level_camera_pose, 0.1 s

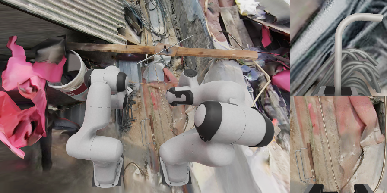R 236 938 538, 0 100 0, 100 0 2, 34. L -170 1239 699, 1 99 15, 70 -12 70, 6. Camera 1216, 1 86 52, 100 -1 0
R559735384500600500600500502034 L458810425501599515570488570006

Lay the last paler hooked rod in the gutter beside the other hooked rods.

R559735384500600500600500503036 L464794409501599512580491560000
